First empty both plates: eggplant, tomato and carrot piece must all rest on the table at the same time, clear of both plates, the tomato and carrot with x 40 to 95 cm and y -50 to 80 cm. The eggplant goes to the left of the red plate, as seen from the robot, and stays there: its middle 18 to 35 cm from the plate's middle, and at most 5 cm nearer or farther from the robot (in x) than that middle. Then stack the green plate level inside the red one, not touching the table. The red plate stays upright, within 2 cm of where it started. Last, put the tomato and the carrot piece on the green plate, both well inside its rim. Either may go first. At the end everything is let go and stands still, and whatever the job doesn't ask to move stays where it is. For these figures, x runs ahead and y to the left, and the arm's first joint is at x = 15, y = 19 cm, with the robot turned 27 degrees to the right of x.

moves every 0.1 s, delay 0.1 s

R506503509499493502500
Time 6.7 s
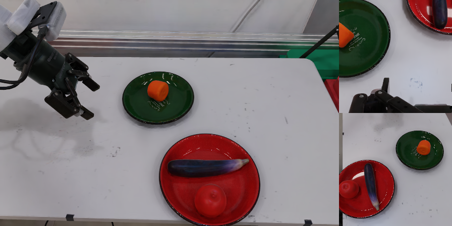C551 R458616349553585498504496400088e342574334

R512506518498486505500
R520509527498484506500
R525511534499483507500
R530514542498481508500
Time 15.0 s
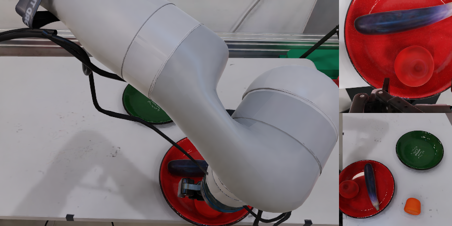C551 R523637302503597526599500488087e458518319

R499528508
R500533509
R499531508
R499526506
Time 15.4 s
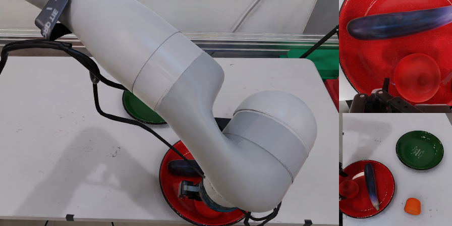C551 R523649305503597526599500488087e461523322

R500519504
R500515503
R500509501500500500460
R499504500500500500460
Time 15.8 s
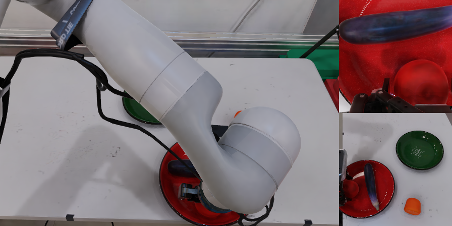C551 R523654307503597526599500488081e463526323

R499502500500501500460
R499501500500500500460
R499501500500500500460
R499501500500500500460
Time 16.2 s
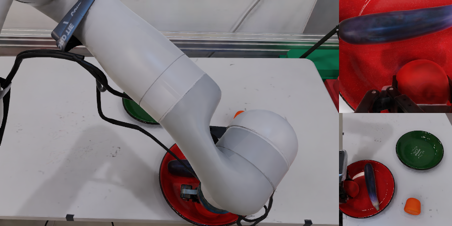C551 R523655307503597526599500488065e462526323

R499491500
R499481500
R510469502500503500490
R519462504500507500490
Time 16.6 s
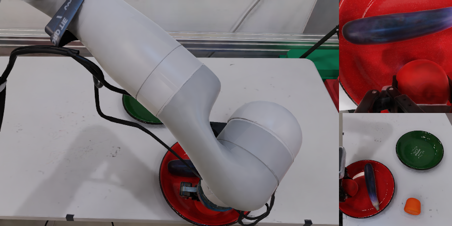C551 R524648307503597525599501485065e462524323

R536471508500508499490
R548484511500508499490
R553495511500508500490
R553500511500508500490
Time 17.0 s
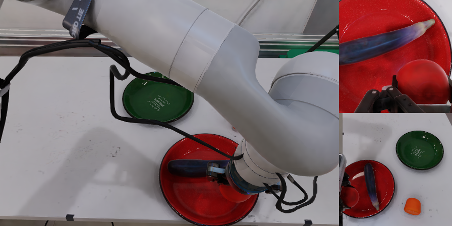C551 R542639310507597525596500473065e467526321

R550502510500508500490
R548502510500508500490
R547505509500508500490
R547508509500508500490
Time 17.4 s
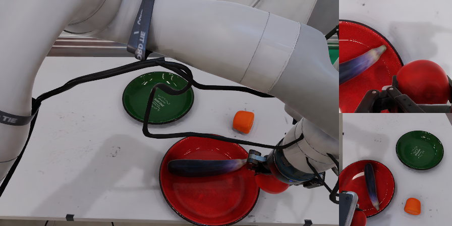C551 R562640314511596524592500461065e478535317

R538519506499508501490
R530527505499508500490
R516531502500508500490
R506529500500507500490
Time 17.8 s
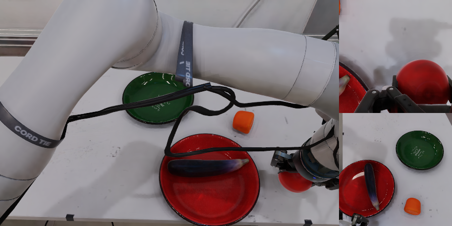C551 R575648317514596523587500450065e487544316

R500522499500504501490e502517510
R499516500e501515509
R500509499499500500523
R500504499499500500523
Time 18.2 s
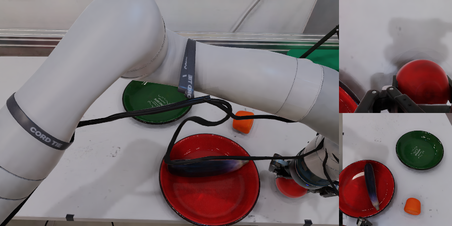C551 R575655316513597522585500447067e488549318

R500501500500500500520
R500501500500500500505
hold
hold
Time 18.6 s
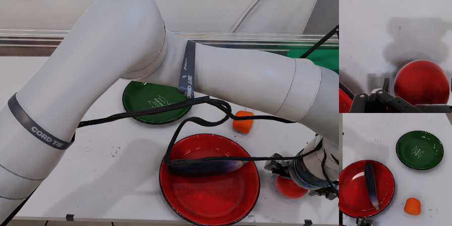C551 R575655316513597522585500447087e487548319

R499489497
R497478494
R493460492500503499500
R489450490500506499500
R476451496500512500492
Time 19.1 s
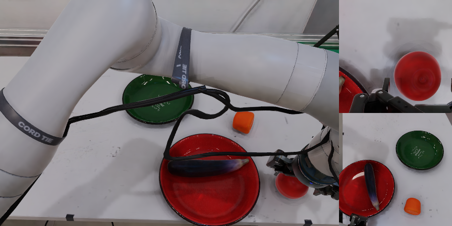C551 R572642313515597521582500443087e482542320

R464458499501518500492
R455474507500519500485
R454486510500518499490
R449496513500518499489
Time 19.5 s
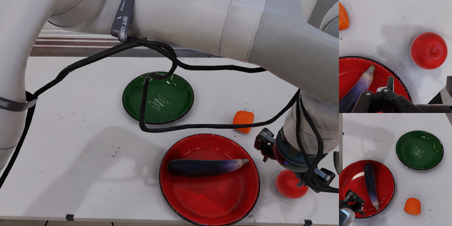C551 R556631314519597517564500423071e464535329

R447498513500519499494
R445499515499519500500
R446500514499519500500
R449503513499518500500
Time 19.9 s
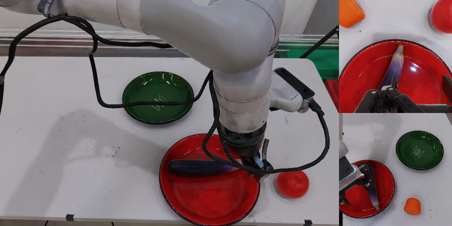C551 R534631320523597510539501408066e441538343

R452506512500517499500
R460512510500517499500
R466517509499517500500
R481522506499514500500
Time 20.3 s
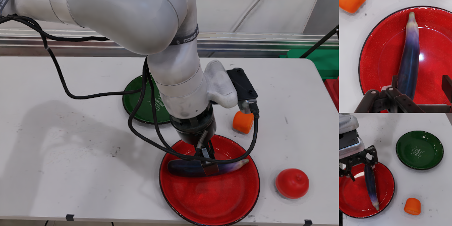C551 R518635325526597504513501401066e423546352

R493524504499511500500
R499515501500506500500
R499506500
hold
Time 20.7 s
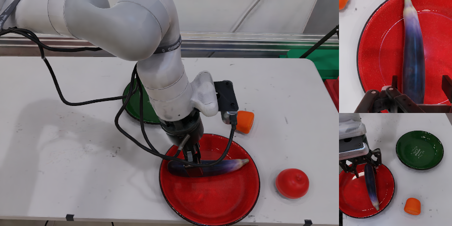C551 R516641326526597501503500400066e419553356

hold
hold
R503511501500501500500
R505522503500503500500
R506530501
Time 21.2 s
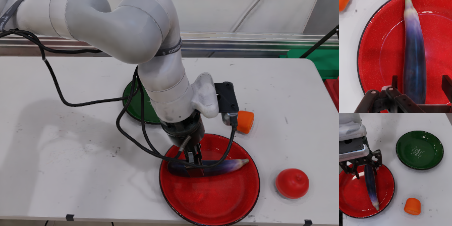C551 R517645326526597501501501400066e420555356

R507530500
R505524499
R504518499
R502510500499500500460
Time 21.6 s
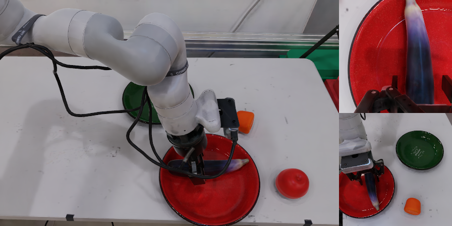C551 R519654327526597501501500400066e422560358

R501506499499500500460
R500502500500500500460
R500501500500500500462
R500501500500500500463
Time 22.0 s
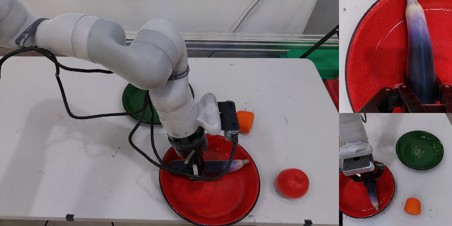C551 R520656327526597500500500400037e423562358

R500501500500500500463
R500491500
R499481500
R495465500500502500490
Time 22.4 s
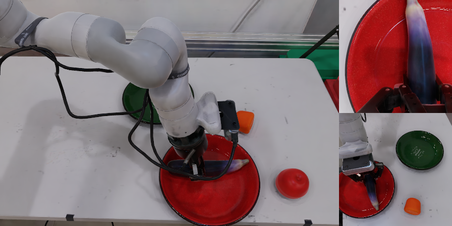C551 R520654326526597500501500400037e422561358

R490455500500504500490
R471459500500507500490
R453469499500510500490
R440485498500510500490
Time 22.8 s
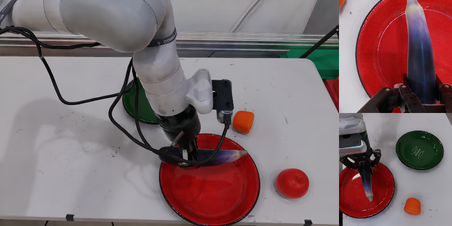C551 R512639326525597497491500400037e414555356

R439494498500510499490
R436500498500510500490
R437499498500509499490
R437499497500510499490
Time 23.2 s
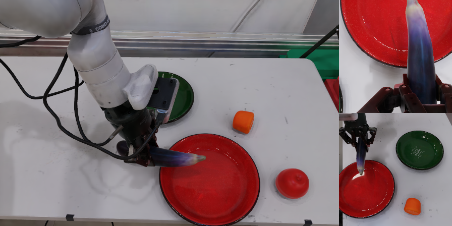C551 R486636325525597494475500403037e390560355

R437499497500510500490
R442508498500510500490
R448517498500510499490
R463528498499509500490
